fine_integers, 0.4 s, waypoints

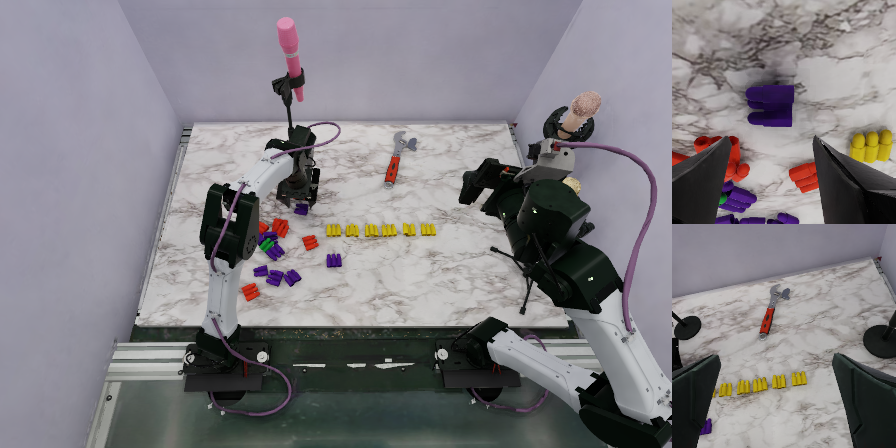R 242 -251 403, 99 -4 -15, -7 -98 -18, 87. L 423 140 56, 26 -5 -96, -13 -99 2, 60. Camera -174 46 947, 51 -1 -86, -1 -100 0
24240,-25062,40316,-23026,2610,-19827,8698,42297,14035,5573,30746,-1986,4142,6046

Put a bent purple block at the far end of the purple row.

24233,-25073,40335,-23013,2621,-19835,8700,43305,13930,3583,30514,-2553,3914,6090
